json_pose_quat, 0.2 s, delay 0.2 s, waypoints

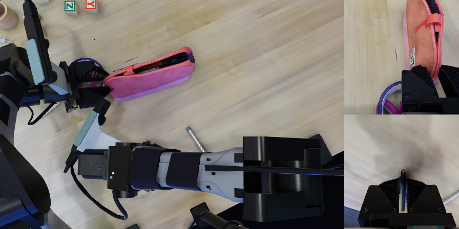R 133 49 13, -12 -9 -99, 61 -79 0, 12. L 362 58 62, -15 -87 -46, -99 17 1, 23. Camera 149 -2 764, 11 -5 -99, -43 -90 0
{"right": {"position": [0.133, 0.049, 0.013], "rotation": [0.024, 0.944, 0.320, -0.074], "gripper": 0.012}, "left": {"position": [0.362, 0.058, 0.062], "rotation": [0.401, 0.554, -0.651, 0.331], "gripper": 0.023}}

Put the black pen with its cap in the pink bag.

{"right": {"position": [0.149, 0.008, 0.065], "rotation": [0.023, 0.973, 0.227, -0.044], "gripper": 0.000}, "left": {"position": [0.361, 0.058, 0.062], "rotation": [0.399, 0.553, -0.651, 0.333], "gripper": 0.000}}
